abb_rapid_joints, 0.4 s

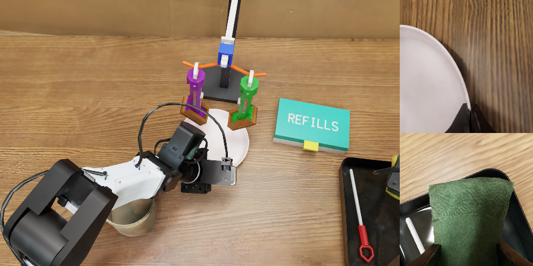R joints -39 88 55 -34 -5 -10, 281 -463 97, 39 -21 -90, -47 -88 0, 40. L joints -35 110 55 -1 18 56, 321 -46 21, 25 -57 -79, -95 3 -32, 4. Camera -2 -2 867, 46 -1 -89, 1 -100 1
T_ROB_R: MoveAbsJ [-39.4,87.5,55.1,-33.7,-5.5,-9.7], vmax, fine, tool0;
T_ROB_R: g_MoveTo 39.9;
T_ROB_L: MoveAbsJ [-35.3,110.3,55.3,-1.5,17.6,55.8], vmax, fine, tool0;
T_ROB_L: g_MoveTo 4.0;

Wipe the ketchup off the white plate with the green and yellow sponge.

T_ROB_R: MoveAbsJ [-39.5,94.0,47.4,-21.3,-3.3,-7.1], vmax, fine, tool0;
T_ROB_R: g_MoveTo 0.0;
T_ROB_L: MoveAbsJ [-34.8,113.5,57.8,1.9,16.8,54.9], vmax, fine, tool0;
T_ROB_L: g_MoveTo 0.0;
